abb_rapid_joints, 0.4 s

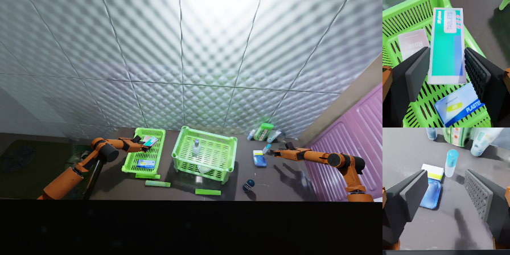R joints 103 -57 -91 -81 44 62 -21, 486 -467 136, 55 14 -82, 25 -97 0, 44. L joints -92 -75 125 -98 -13 57 0, 526 257 115, 46 -32 -83, -58 -82 0, 38. Torso joints 197. Base. Camera 57 0 944, 59 0 -81, 1 -100 0
T_ROB_R: MoveAbsJ [102.6,-57.2,-90.9,-80.9,43.9,61.8,-20.9], vmax, fine, tool0;
T_ROB_R: g_MoveTo 43.5;
T_ROB_L: MoveAbsJ [-92.2,-75.3,124.8,-97.6,-13.0,57.1,-0.2], vmax, fine, tool0;
T_ROB_L: g_MoveTo 38.4;
Set_torso [196.9];
Set_base [0.0,0.0,0.0];

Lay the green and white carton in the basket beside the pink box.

T_ROB_R: MoveAbsJ [104.3,-57.9,-91.5,-77.2,43.9,60.1,-22.4], vmax, fine, tool0;
T_ROB_R: g_MoveTo 42.3;
T_ROB_L: g_MoveTo 35.5;
